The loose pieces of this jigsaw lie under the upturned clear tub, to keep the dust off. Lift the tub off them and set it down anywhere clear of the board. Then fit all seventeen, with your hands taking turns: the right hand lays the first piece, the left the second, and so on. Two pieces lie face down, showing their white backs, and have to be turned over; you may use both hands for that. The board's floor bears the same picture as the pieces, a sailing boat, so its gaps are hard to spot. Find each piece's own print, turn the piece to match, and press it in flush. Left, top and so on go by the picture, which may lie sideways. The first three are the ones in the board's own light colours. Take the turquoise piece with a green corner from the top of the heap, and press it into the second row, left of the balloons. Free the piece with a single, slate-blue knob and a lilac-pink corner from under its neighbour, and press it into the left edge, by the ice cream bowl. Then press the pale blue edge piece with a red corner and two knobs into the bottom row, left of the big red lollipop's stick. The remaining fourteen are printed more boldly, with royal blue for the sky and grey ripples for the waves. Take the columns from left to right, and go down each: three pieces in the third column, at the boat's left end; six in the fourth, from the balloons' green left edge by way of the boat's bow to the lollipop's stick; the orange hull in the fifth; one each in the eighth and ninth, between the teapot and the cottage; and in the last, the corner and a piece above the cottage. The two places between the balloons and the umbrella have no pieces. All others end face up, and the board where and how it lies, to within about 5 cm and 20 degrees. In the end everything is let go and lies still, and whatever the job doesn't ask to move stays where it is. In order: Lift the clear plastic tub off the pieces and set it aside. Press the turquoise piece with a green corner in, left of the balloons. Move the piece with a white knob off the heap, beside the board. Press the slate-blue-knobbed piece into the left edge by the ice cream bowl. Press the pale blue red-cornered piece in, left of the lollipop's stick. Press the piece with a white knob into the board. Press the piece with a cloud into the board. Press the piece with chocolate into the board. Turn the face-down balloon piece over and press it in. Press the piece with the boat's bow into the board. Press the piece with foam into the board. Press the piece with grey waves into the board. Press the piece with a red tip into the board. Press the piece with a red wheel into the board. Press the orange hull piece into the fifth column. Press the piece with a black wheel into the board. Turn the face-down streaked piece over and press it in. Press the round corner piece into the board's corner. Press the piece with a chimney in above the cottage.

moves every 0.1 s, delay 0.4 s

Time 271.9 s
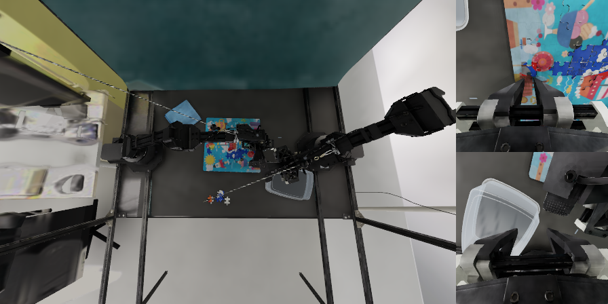C579 R558679268501600502472499596051 L533700294503600500400503503015

L501488495
L501489496
L502492496
L502496488500500499530
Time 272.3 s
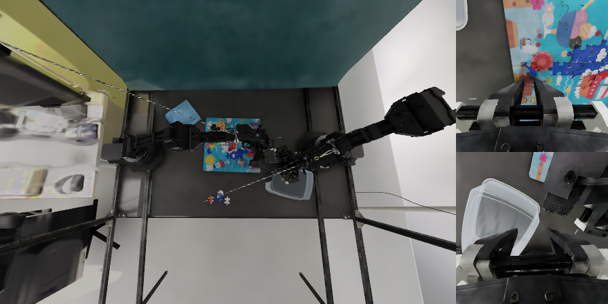C579 R558679268501600502472499596051 L533700294502600500400502503015

L502498479500500498530
L501498480500500498517
L501496483
L501492491
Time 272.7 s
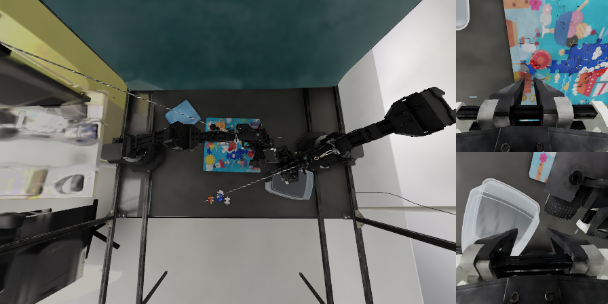C579 R558679268501600502472499596051 L533699294501600500400501503015

L501491493
L501492493
L501492493
L502491494
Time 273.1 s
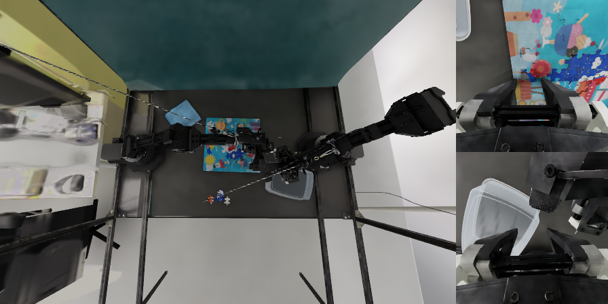C579 R558679268501600502472499596051 L533700291501600500400501503043

L502493495
L501496497
L501497500
L500498501
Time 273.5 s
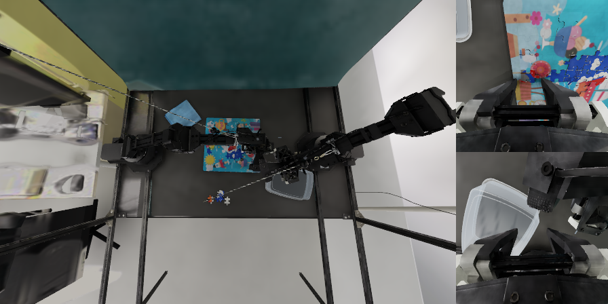C579 R558679268501600502472499596051 L533700290502600500400502503043

hold
hold
hold
hold
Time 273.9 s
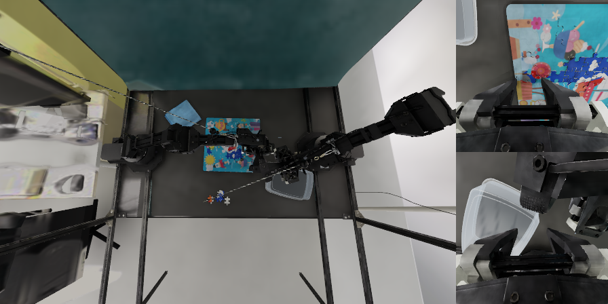C579 R558679268501600502472499596051 L533699289502600500400502503043

L500499500
L500497500
L501497500
L501497498
L502497499500500499463
L502499499500500499463
L502499499500500500477
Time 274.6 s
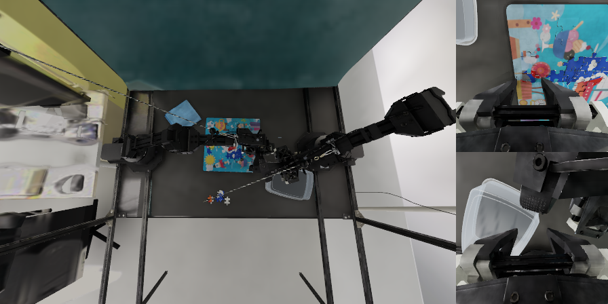C579 R558679268501600502472499596051 L533698289502600500400502503043

L502499499
hold
L500505499
L499506499
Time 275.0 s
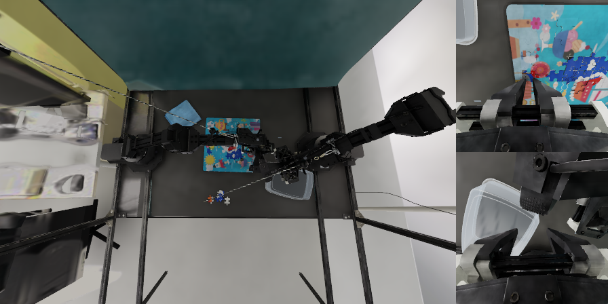C579 R558679268501600502472499596051 L533698289502600500400502503007

L499509499
L499512499
L499512499
L498513499
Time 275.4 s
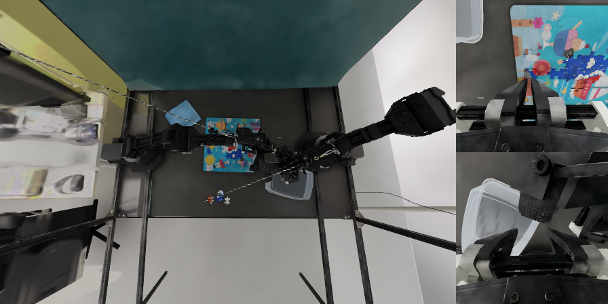C579 R558679268501600502472499596051 L533696289503600500400503503004

L498511500
L497509500
L497507496
L498505493
